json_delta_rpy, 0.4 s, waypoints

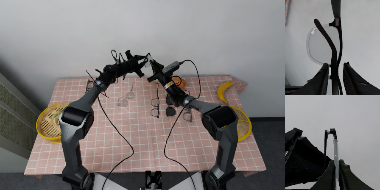R 492 -32 303, 80 53 27, 51 -85 13, 4. L 525 8 287, 67 -69 -28, 72 50 48, 20. Camera -121 19 923, 56 0 -83, -1 -100 -1

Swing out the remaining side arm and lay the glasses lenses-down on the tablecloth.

{"right": {"position": {"x": 2.1, "y": -9.1, "z": 5.9}, "rotation": {"roll": -2.3, "pitch": -2.1, "yaw": -2.9}, "grip": 0.00}, "left": {"position": {"x": -12.1, "y": 6.1, "z": 10.8}, "rotation": {"roll": 0.5, "pitch": -0.2, "yaw": -1.2}, "grip": 0.06}}
